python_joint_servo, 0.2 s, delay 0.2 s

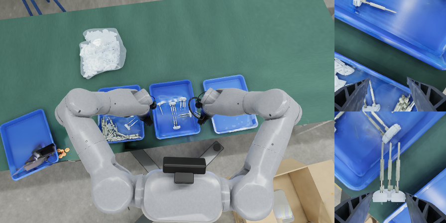R joints 12 -66 -58 -93 105 38 -1, 380 -143 80, 0 0 -100, 83 -56 0, 40. L joints -9 -57 53 -97 -101 41 5, 361 177 76, 0 0 -100, -79 -61 0, 52. Camera -2 44 1268, 33 1 -94, 4 -100 0
right.servo_j([0.206, -1.152, -1.004, -1.626, 1.839, 0.656, -0.011])
right.gripper.move(0.040)
left.servo_j([-0.165, -0.989, 0.928, -1.701, -1.762, 0.721, 0.081])
left.gripper.move(0.052)

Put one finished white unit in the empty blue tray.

right.servo_j([0.252, -1.031, -1.095, -1.628, 1.734, 0.615, 0.083])
right.gripper.move(0.035)
left.servo_j([-0.112, -1.166, 0.853, -1.592, -1.786, 0.762, 0.057])
left.gripper.move(0.053)
